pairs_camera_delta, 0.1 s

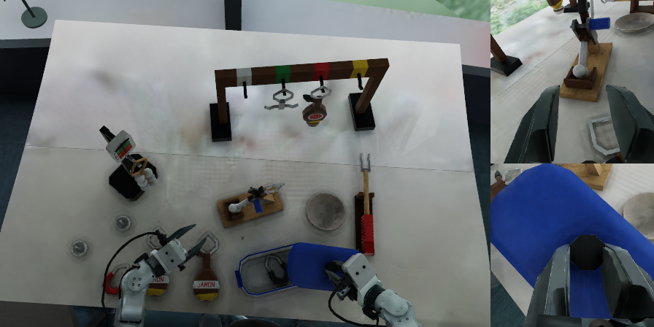R 191 230 984, -58 -32 75, 75 -56 34, 24. L -111 164 1037, 73 -52 45, 60 80 -3, 36. Camera 1132, 1 -37 -93

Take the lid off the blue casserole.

R: position x=+30 y=+6 z=+9 rotation rx=+0.9 ry=+2.4 rz=-0.6 grip=-14 | L: position x=+7 y=-4 z=-1 rotation rx=+3.2 ry=-4.1 rz=+3.8 grip=-1
